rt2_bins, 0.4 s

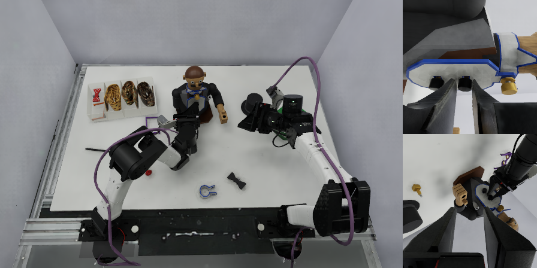R 326 -172 172, 58 62 -53, -28 76 59, 41. L 440 12 127, 100 9 3, -3 -1 100, 20. Camera -170 17 962, 50 -3 -87, -2 -100 3

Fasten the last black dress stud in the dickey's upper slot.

0 128 128 128 128 128 128 143 122 126 130 126 126 128 177
